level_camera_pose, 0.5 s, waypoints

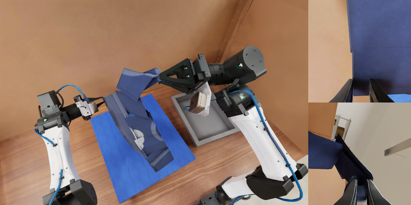R 22 274 280, -95 -17 -26, 25 -92 -30, 11. L -226 548 425, 75 19 63, 36 69 -63, 19. Camera 905, 0 80 60, 100 0 0
R506569320405483474525408470011 L444637356575519563536569437019

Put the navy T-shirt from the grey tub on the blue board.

R506569320405483474525408470000 L444633354574519565536570439014
